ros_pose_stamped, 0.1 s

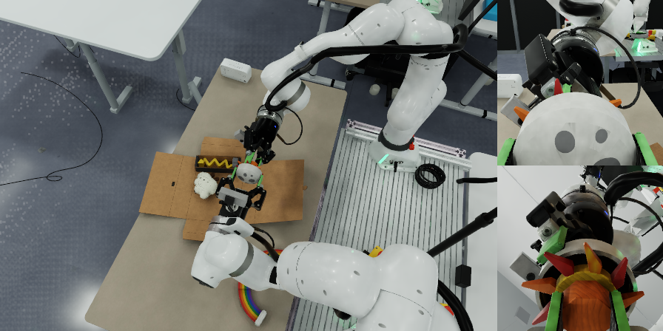R 475 40 238, 2 100 0, -66 1 -76, 34. L 473 78 239, 0 -100 0, -100 0 0, 78. Camera 305 570 1169, 16 -48 -86, -95 -32 0
right_pose: {position: {x: 0.4746, y: 0.0403, z: 0.2379}, orientation: {x: -0.659, y: 0.252, z: 0.243, w: 0.665}}
right_gripper: {position: 0.0341}
left_pose: {position: {x: 0.4731, y: 0.0782, z: 0.2395}, orientation: {x: 0.500, y: -0.502, z: 0.498, w: 0.500}}
left_gripper: {position: 0.0782}

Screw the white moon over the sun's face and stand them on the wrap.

right_pose: {position: {x: 0.4717, y: 0.0465, z: 0.2401}, orientation: {x: -0.638, y: 0.305, z: 0.297, w: 0.641}}
right_gripper: {position: 0.0000}
left_pose: {position: {x: 0.4716, y: 0.0741, z: 0.2398}, orientation: {x: 0.498, y: -0.503, z: 0.497, w: 0.502}}
left_gripper: {position: 0.0380}
